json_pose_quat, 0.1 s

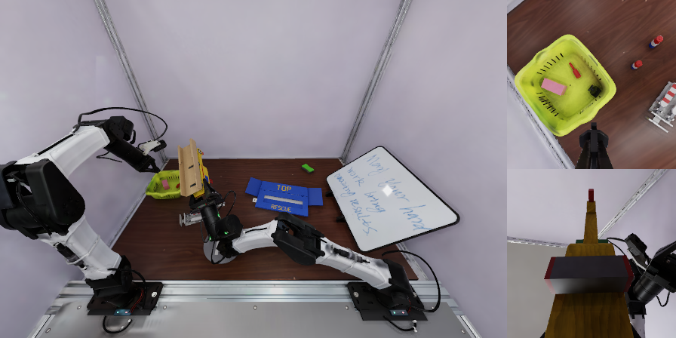R 272 195 223, 73 38 57, -11 89 -45, 44. L 377 412 212, 39 -20 -90, -58 -81 -8, 5. Camera -171 0 651, 78 1 -63, 0 -100 -1
{"right": {"position": [0.272, 0.195, 0.223], "rotation": [0.884, -0.234, 0.403, -0.043], "gripper": 0.044}, "left": {"position": [0.377, 0.412, 0.212], "rotation": [0.033, 0.924, -0.309, 0.222], "gripper": 0.005}}

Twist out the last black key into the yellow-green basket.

{"right": {"position": [0.272, 0.195, 0.221], "rotation": [0.884, -0.235, 0.403, -0.042], "gripper": 0.000}, "left": {"position": [0.400, 0.433, 0.170], "rotation": [0.022, 0.950, -0.250, 0.185], "gripper": 0.000}}
